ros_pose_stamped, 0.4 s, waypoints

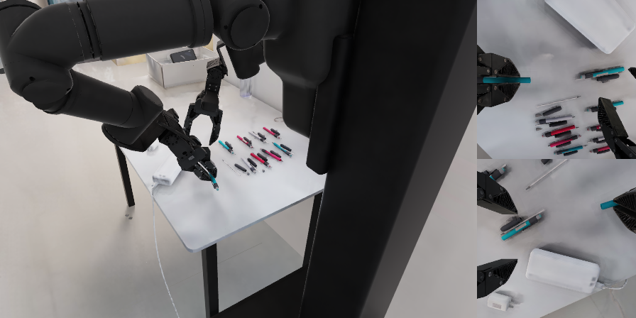R 381 142 74, 10 22 -97, 46 86 24, 71. L 204 179 57, 17 -52 -83, -18 -85 50, 11. Camera -522 504 617, 73 -42 -54, -49 -87 1
right_pose: {position: {x: 0.3808, y: 0.1416, z: 0.0745}, orientation: {x: 0.241, y: 0.963, z: 0.121, w: 0.020}}
right_gripper: {position: 0.0706}
left_pose: {position: {x: 0.2037, y: 0.1789, z: 0.0567}, orientation: {x: 0.956, y: -0.063, z: 0.108, w: 0.267}}
left_gripper: {position: 0.0106}

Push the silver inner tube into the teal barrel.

right_pose: {position: {x: 0.3131, y: 0.0833, z: 0.0618}, orientation: {x: 0.015, y: 1.000, z: 0.022, w: 0.003}}
right_gripper: {position: 0.0700}
left_pose: {position: {x: 0.2041, y: 0.1791, z: 0.0569}, orientation: {x: 0.955, y: -0.062, z: 0.109, w: 0.267}}
left_gripper: {position: 0.0000}
